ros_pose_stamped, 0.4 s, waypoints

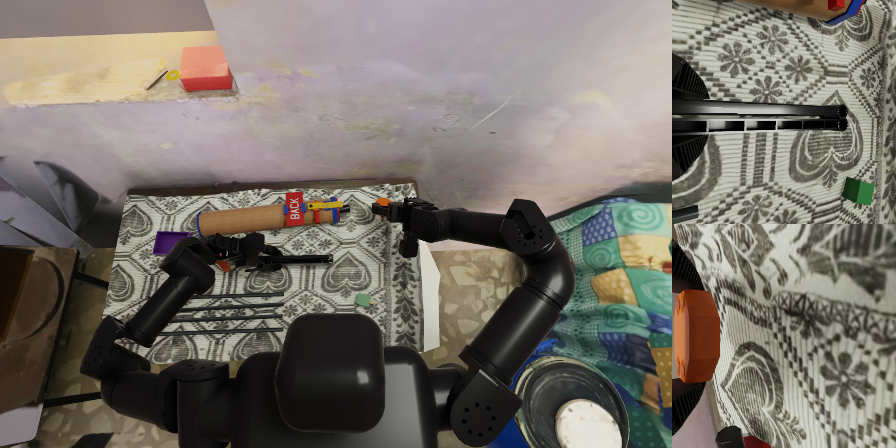R 540 -186 60, 54 29 -79, -12 96 27, 69. L 372 165 44, -2 -64 -77, -100 3 0, 30. Camera 72 -13 1153, 35 -1 -94, -4 -100 -1
right_pose: {position: {x: 0.5403, y: -0.1859, z: 0.0596}, orientation: {x: -0.018, y: 0.947, z: 0.147, w: 0.286}}
right_gripper: {position: 0.0685}
left_pose: {position: {x: 0.3722, y: 0.1650, z: 0.0437}, orientation: {x: 0.655, y: -0.673, z: 0.239, w: 0.245}}
left_gripper: {position: 0.0296}

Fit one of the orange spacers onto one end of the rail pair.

right_pose: {position: {x: 0.5010, y: -0.1497, z: 0.0635}, orientation: {x: 0.167, y: 0.953, z: 0.191, w: 0.167}}
right_gripper: {position: 0.0519}
left_pose: {position: {x: 0.3720, y: 0.1649, z: 0.0435}, orientation: {x: 0.656, y: -0.673, z: 0.239, w: 0.246}}
left_gripper: {position: 0.0105}
